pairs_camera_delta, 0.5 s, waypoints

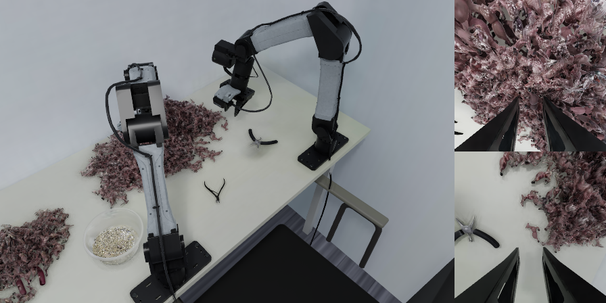R 15 -140 1129, -21 76 61, -83 -47 30, 36. L -230 -41 1070, -1 69 72, -35 -68 65, 37. Camera 787, 0 -69 -72

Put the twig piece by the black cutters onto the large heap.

R: grip=+1 | L: position x=+1 y=+3 z=+3 rotation rx=-0.7 ry=+0.2 rz=-0.3 grip=-12
